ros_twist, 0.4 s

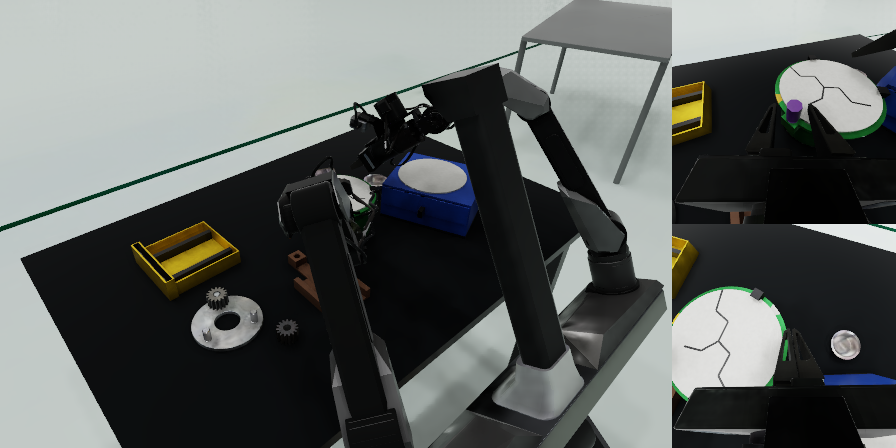R 523 -116 129, 72 26 -64, 35 -94 0, 0. L 448 60 121, 89 -36 -29, -38 -92 0, 38. Camera -218 593 694, 61 -53 -59, -66 -75 0

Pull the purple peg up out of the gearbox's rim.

right_twist: {linear: {x: 0.000, y: 0.000, z: 0.000}, angular: {x: 0.00, y: 0.00, z: 0.00}}
right_gripper: {position: 0.000}
left_twist: {linear: {x: 0.002, y: -0.001, z: -0.001}, angular: {x: 0.01, y: 0.01, z: -0.02}}
left_gripper: {position: 0.000}
